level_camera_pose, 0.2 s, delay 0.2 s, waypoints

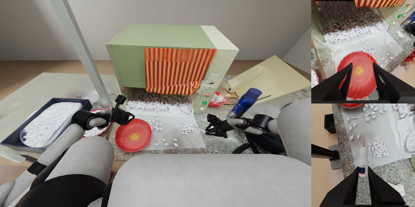R 310 566 311, -57 81 12, 24 2 97, 23. L -151 482 369, 50 66 56, 83 -19 -52, 53. Base. Camera 699, 0 72 70, 100 0 0
R577642328443581512524502597023 L462620342550566556583481448053 B500500500

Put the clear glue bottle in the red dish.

R562638327425564515522503597013 L471620336568549555570479432055
